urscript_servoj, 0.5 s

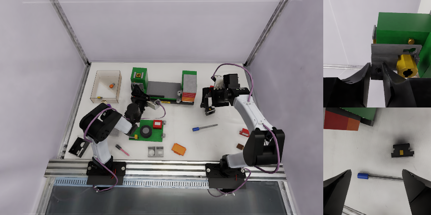R joints 4 82 64 -41 -17 -2, 321 -233 138, 47 33 -82, 25 -94 -24, 89. L joints -33 105 28 80 -22 90, 406 158 162, 98 -18 5, 5 -3 -100, 20. Camera -173 12 956, 50 1 -87, 2 -100 -1
servoj([0.0754, 1.4309, 1.1096, -0.7112, -0.2985, -0.0368]) # right
rq_move(0) # right
servoj([-0.5843, 1.8322, 0.4954, 1.3945, -0.3911, 1.5715]) # left
rq_move(196) # left

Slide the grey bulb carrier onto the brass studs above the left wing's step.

servoj([-0.5857, 1.8378, 0.4978, 1.3860, -0.4007, 1.5902]) # left
rq_move(255) # left
